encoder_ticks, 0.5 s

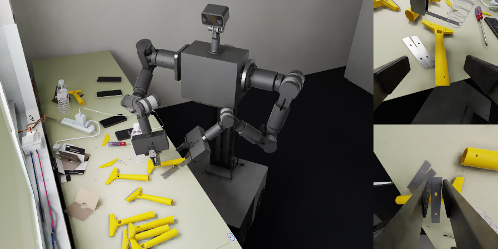R joints 156 -101 39 63 56 -105 -147, 482 -113 71, -6 20 -98, 45 -87 -21, 18. L joints -91 -101 161 -116 7 81 -20, 384 -36 59, 30 -65 -70, -79 -58 20, 86. Torso joints 500. Base. Camera 1701 625 1258, -75 -35 -56, -43 90 0
3824,898,2488,2767,2683,857,371,18,1017,902,3881,727,2125,2964,1823,86,500,0,0,2048

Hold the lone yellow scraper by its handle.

3824,898,2488,2767,2683,857,371,14,1035,885,3885,734,2143,2965,1832,85,500,0,0,2048
